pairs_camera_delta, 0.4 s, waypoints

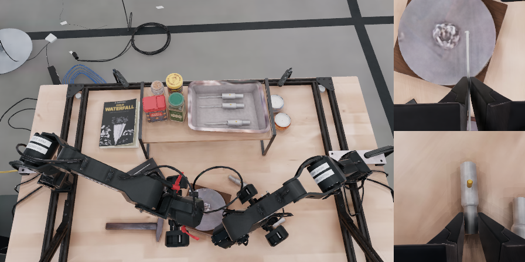R 230 252 1018, 53 2 84, 53 77 -36, 12. L -32 239 919, 33 38 87, 4 91 -41, 2. Camera 1046, 0 -42 -91

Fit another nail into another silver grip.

R: position x=-10 y=-9 z=-27 rotation rx=-4.4 ry=-9.9 rz=-8.7 grip=-12 | L: position x=+0 y=+0 z=+0 rotation rx=+0.0 ry=+0.1 rz=+0.0 grip=-2
